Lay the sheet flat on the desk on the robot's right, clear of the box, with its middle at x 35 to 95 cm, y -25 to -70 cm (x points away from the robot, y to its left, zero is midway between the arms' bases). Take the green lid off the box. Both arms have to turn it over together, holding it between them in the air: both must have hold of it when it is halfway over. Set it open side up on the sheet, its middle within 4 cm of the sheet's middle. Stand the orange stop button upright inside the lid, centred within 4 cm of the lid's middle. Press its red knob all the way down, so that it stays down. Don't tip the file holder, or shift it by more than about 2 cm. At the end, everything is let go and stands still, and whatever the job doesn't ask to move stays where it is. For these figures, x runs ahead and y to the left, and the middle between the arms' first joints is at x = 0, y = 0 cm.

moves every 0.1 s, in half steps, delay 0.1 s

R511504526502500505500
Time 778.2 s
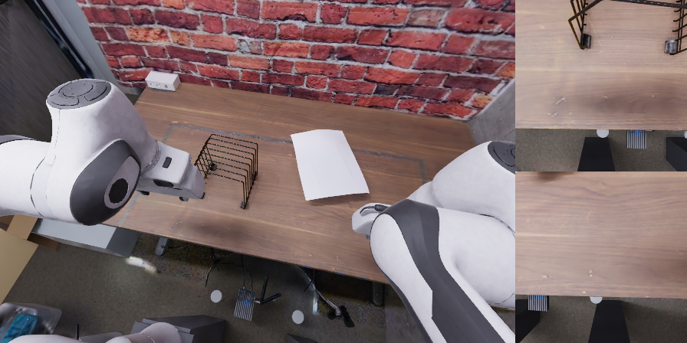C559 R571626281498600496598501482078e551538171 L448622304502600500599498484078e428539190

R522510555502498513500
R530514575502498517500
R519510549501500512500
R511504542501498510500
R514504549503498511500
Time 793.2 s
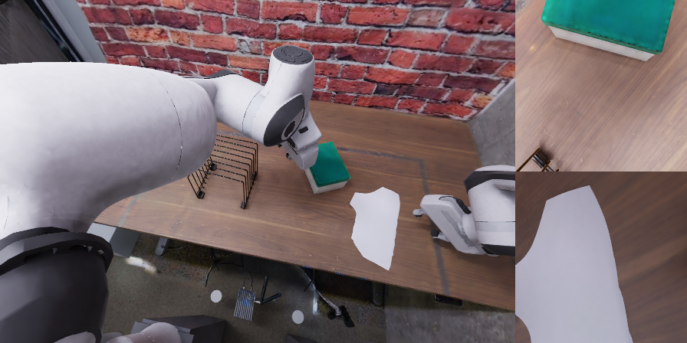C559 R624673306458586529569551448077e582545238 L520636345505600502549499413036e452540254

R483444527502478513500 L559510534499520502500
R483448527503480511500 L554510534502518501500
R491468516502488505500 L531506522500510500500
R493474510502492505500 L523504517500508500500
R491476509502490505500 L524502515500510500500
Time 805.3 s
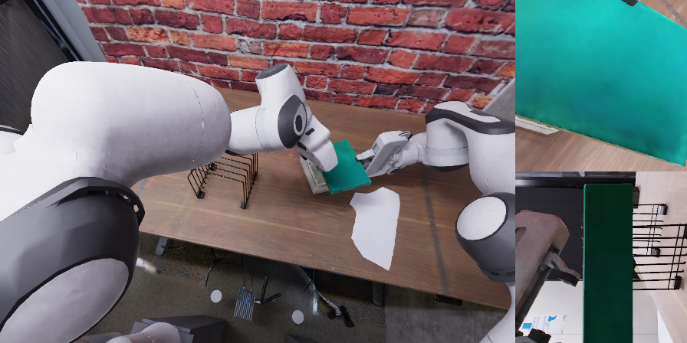C559 R574652345402506481506600501014e598581263 L539642338546586479545457422058e452545263

R504482438501506503500 L500498462488488484500
R502484437499508502500 L502496462486486483500
R503484440499508502500 L500498466489488483500
R504480438501506503500 L499498463489488483500
R504484438501506503500 L503496461487486482500
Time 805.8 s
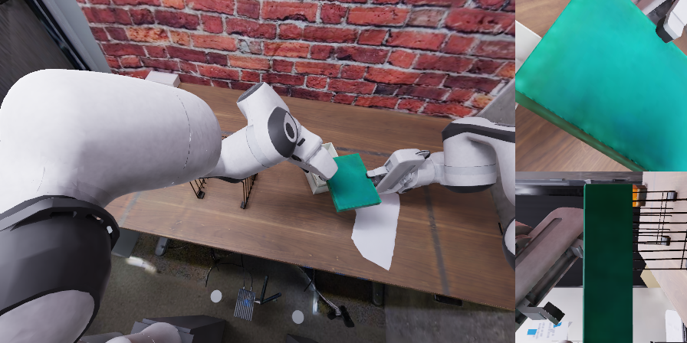C559 R576647329401504487504600501014e597566253 L540642329562575477546441434058e450542259

R502486437499506502500 L499498463488488484500
R507482438499506502500 L498498465488488484500
R505480437501506503500 L502498462487488482500
R503484440500504504500 L501498464489488483500
R505484437498506504500 L501498464488488484500
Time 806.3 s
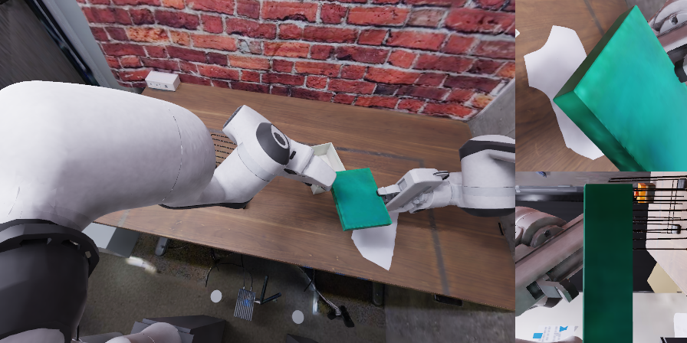C559 R578643313400501493501600500014e595556244 L541642320575561477543427447058e448540254

R505482437499506502500 L502496467487488482500
R504482438 L501498469489488483500
R501490464 L498500465485486481500
R498498495 L504494459483484477500
R495502504 L502496458482482474500
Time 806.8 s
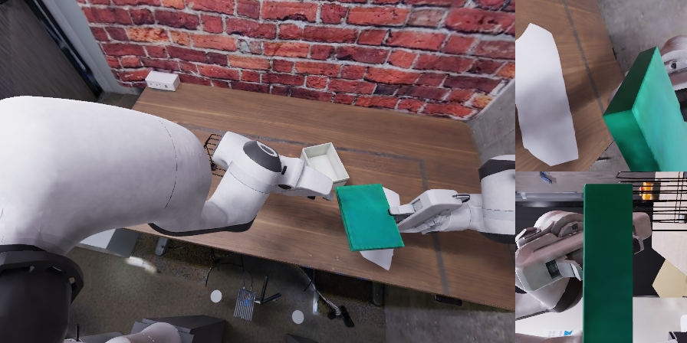C559 R579639300400500497500600500014e592549237 L542641311587545480536414463058e448538251

L502498462482480474500
L503494470482480474500
L501496473482482474500
L501494478482482474500
L499496481482482474500
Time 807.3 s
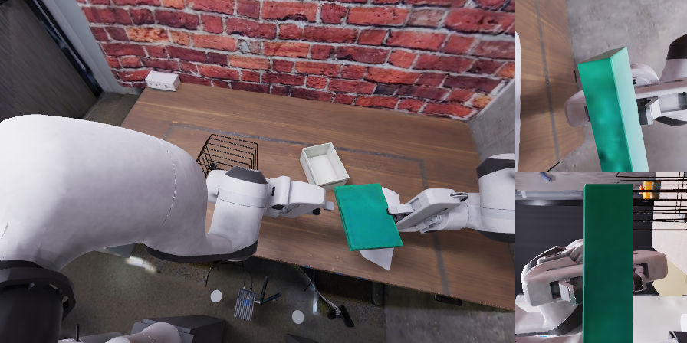C559 R579639301400500497500600500014e592550237 L542640303597520490519403484058e447537249

L505498487483482477500
L512498491485484478500
L528498495489490483500
L537498495492494489500
L528500499497496496500
